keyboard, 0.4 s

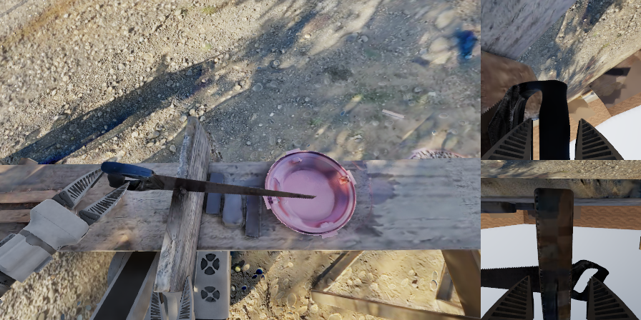R -202 635 -54, -5 -14 99, -100 -2 -5, 71. L -334 488 183, 37 38 85, -73 -44 52, 55. Camera 746, -3 90 42, 100 4 0

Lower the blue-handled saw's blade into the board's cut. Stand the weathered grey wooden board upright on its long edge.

R> d2 r3 s18 z2 L> a4 r4 s10
